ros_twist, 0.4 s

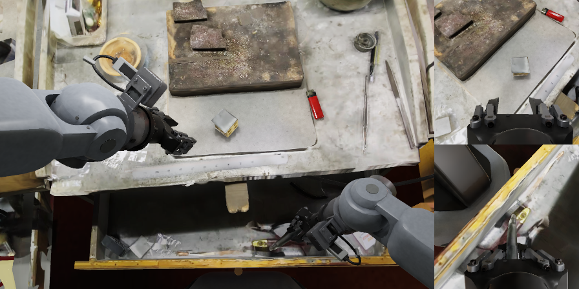R 254 -118 -189, -6 39 -92, 76 61 21, 19. L 423 104 96, 27 -30 -92, -71 -70 2, 53. Camera 142 -3 851, 32 5 -95, -2 -100 -6

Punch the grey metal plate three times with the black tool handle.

right_twist: {linear: {x: 0.002, y: -0.001, z: -0.021}, angular: {x: 0.01, y: 0.00, z: 0.00}}
right_gripper: {position: 0.043}
left_twist: {linear: {x: 0.067, y: -0.129, z: -0.034}, angular: {x: 0.03, y: -0.03, z: 0.08}}
left_gripper: {position: 0.054}
